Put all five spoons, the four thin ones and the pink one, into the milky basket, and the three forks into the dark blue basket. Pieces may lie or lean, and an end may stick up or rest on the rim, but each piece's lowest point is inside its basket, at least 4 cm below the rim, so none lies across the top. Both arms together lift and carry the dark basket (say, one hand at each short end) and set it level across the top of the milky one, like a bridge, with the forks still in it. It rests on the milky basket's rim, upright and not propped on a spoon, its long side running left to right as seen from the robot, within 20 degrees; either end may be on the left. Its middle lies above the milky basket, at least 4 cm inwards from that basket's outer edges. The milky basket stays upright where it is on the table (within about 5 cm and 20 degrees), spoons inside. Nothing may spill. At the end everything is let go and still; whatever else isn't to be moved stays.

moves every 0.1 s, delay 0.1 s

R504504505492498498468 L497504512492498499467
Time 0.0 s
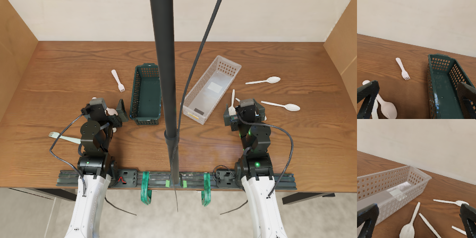C561 R558665359495509599596474508092 L438666360499510600598482503092

R509508509485495496468 L494507525485497498467
R510504513482492495484 L491511535478496497485
R505490514486488494500 L489503539480495496500
R498485511492487495500 L493495531489496497500
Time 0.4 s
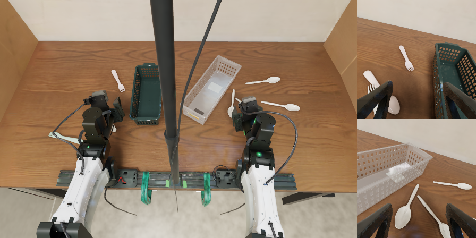C561 R564674361496532595596475512061 L436672368496530595598483509060

R500488512492487494500 L493494533490496497500
R504491515490488494500 L491495537488496497500
R506490515492490494500 L491494534490496497500
R507490516492490493500 L491497534489496497500
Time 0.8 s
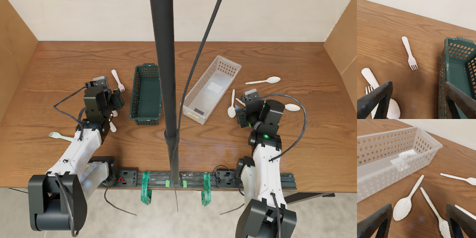C561 R566676364488549586594477526061 L434674378494547588597483516060

R510492517490490493500 L491499537486496497500
R510487517494491493500 L492494534490496497500
R512491518493491493500 L491497536489496497500
R513495518490491493500 L490498538487495497500
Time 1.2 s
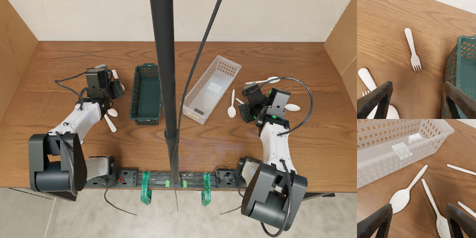C561 R569680368484564575591480537061 L432677388492563577596484523060

R512492518493492493500 L491497536490496498500
R513494518493492493500 L490498537490496498500
R515498518490492492500 L489500539487495497500
R515498517492494492500 L490499536490495498500
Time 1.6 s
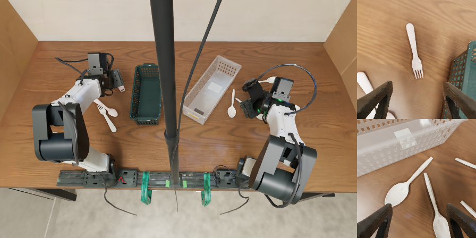C561 R571683371480576562587484548061 L431679398492576564595486528060

R517501517491494491500 L490501538490495498500
R517504516489494491500 L489504539487495498500
R515503516491494492500 L489503536490495498500
R513505515490494491500 L488510535489495498500
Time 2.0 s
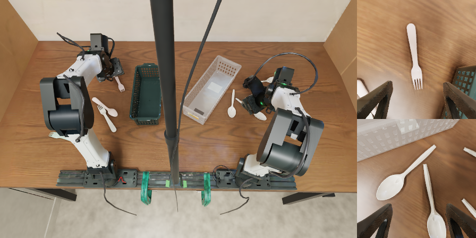C561 R575688374480587545583490555061 L429682410492587548593490534060

R513507515488493491500 L488514535486494498500
R511506515491493492500 L489513532490495499500
R510508513489492492500 L491522528489495499500
R508509512487492492500 L491526525485495498500
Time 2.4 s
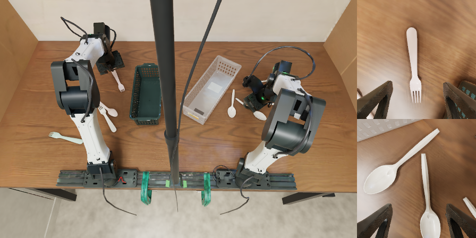C561 R578693375482594529579496561061 L427687418492595531592495539060

R507507513490493493500 L491522523489495499500
R507511512492494493500 L491529519491495499500
R507512511492494493500 L492528513492496500500
R506511510494495494500 L493524513494496500500
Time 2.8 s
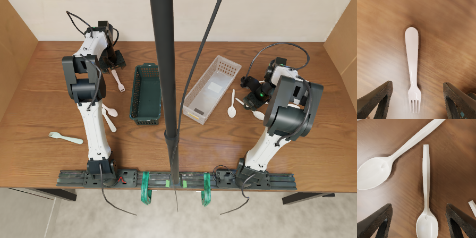C561 R580699377485598514576502565061 L426696424493598518591499542060

R505512509497496496500 L494525508496497500500
R504511509500497497500 L494522506
R503511509501497498500 L494520504
R502511508502498498500 L494520503
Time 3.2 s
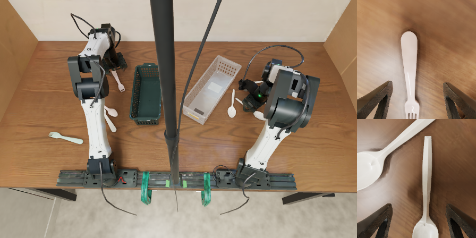C561 R581704377487599510574503567061 L426701426493599516590499543060

R500508505 L495520498498498501500
R499508501 L495521497497498501500
R498510500 L495521498497498501500
R498511500 L495522498497498501500
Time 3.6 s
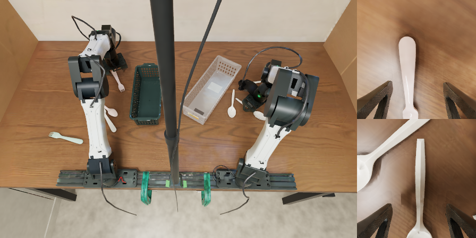C561 R581706378487599512574502567061 L426703426493598516590499544060

R498512500 L495523497497499501500
R498511500 L495523496497499501500
R498508500 L495520496497499501500
R498506499 L495517497497499501500
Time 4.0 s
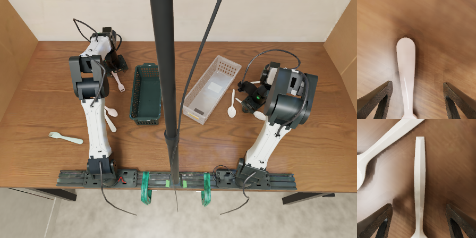C561 R581709379487599512574502567061 L426706426493598516590499544060

R498504500 L495515497
R498504499 L495514498
R498504499 L495513498
R498504499 L495513498
R498504499 L495513498
R498504499 L495513498
R498504499 L495513498
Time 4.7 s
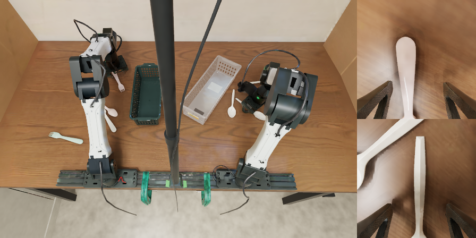C561 R581709379488599512574501567061 L426706426493599516590499544060

R498504499 L495513498
R498504499 L495510498
R498504499 L496505499
R498504499 L497503500
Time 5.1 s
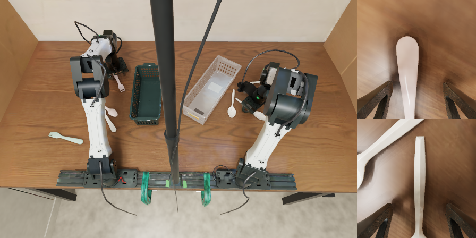C561 R582709379488599512574501567061 L425709425493599514590500544060

R498504499 L497502500
R498504499 L497503500
R498504499 L497503500
R498504498 L497503500
R498504498 L497503500
R498504498 L497503500
R498504498 L497503500
R498504498 L498503499
R498504498 L498502499
